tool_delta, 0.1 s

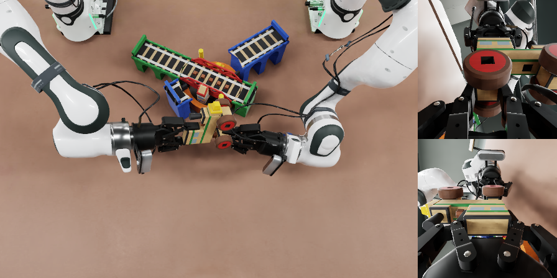R -54 810 300, 94 29 17, -24 93 -27, 64. L 34 850 312, -97 -22 14, 25 -93 26, 32. Camera 1059, -1 94 33, 100 1 0

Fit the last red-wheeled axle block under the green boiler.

R500500500500500500460 L500499504500500500468
